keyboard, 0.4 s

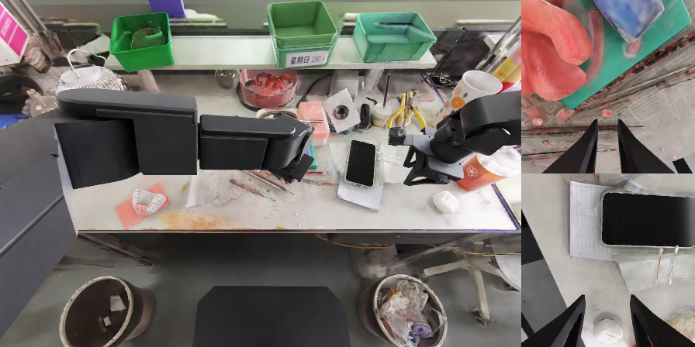R 320 442 258, -15 99 5, 27 0 96, 44. L 53 512 286, 0 100 0, 82 0 -57, 19. Base. Camera 538, -1 86 51, 100 2 0

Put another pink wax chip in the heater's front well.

L> f4 x1
